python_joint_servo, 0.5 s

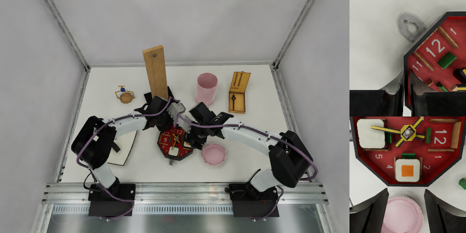R joints 44 86 56 -33 -18 -28, 208 -56 99, 11 52 -85, 97 -24 -2, 52. L joints -35 100 57 -14 13 20, 302 60 52, 29 -50 -82, -85 -52 2, 5. Camera -160 2 970, 49 3 -87, 0 -100 -3
right.servo_j([0.761, 1.494, 0.972, -0.581, -0.313, -0.490])
right.gripper.move(0.052)
left.servo_j([-0.611, 1.738, 0.987, -0.242, 0.229, 0.349])
left.gripper.move(0.005)

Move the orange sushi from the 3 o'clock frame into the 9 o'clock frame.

right.servo_j([0.795, 1.564, 0.970, -0.521, -0.278, -0.477])
right.gripper.move(0.053)
left.gripper.move(0.000)
